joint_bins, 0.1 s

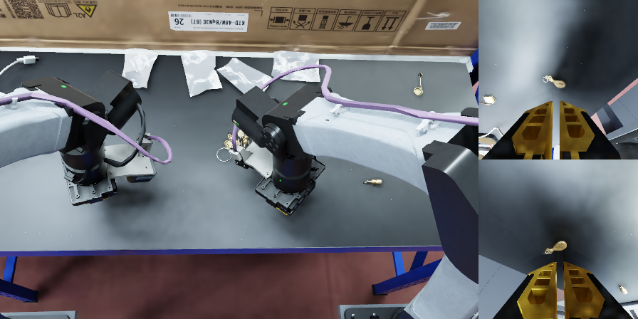R joints 40 108 64 -56 1 -8, 215 -133 19, -12 -12 -99, 75 -66 -1, 5. L joints -30 99 56 -52 -6 42, 233 194 31, -3 13 -99, -95 -31 -1, 5. Camera 0 3 704, 39 -7 -92, -2 -100 7

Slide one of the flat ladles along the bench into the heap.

128 128 128 128 128 128 13 129 128 128 128 128 129 12
